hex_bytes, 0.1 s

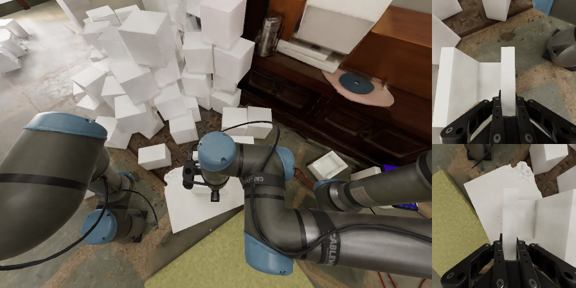R -15 564 122, -5 100 0, 2 0 100, 25. L -692 718 139, 24 97 11, 44 0 -90, 25. Camera 829, -2 88 47, 100 2 0

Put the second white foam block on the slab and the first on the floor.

80080080E7F98188015E58008008008008008005F0
